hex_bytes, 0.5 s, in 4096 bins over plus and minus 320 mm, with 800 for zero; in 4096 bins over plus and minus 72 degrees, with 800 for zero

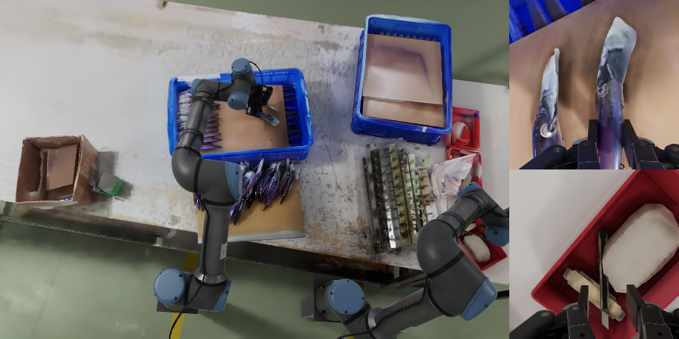R 907 1537 364, -1 100 0, -37 0 -93, 35. L 18 1543 907, 24 97 -11, -39 -1 -92, 24. Camera 1629, 0 93 38, 100 0 0

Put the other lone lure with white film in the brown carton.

80080080080080080099482F800752800800800FEE
